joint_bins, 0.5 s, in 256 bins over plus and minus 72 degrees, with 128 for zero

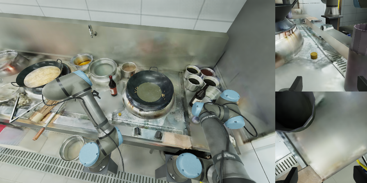R joints -98 -68 -130 -74 85 26, 282 -479 244, -3 -10 -99, -56 -82 10, 88. L joints -46 -137 -79 -122 72 173, 458 428 111, -43 -84 -34, -89 46 0, 87. Camera -109 11 1011, 63 4 -77, 9 -100 2

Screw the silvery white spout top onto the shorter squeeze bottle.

103 104 131 144 107 92 255 127 129 123 131 145 134 255
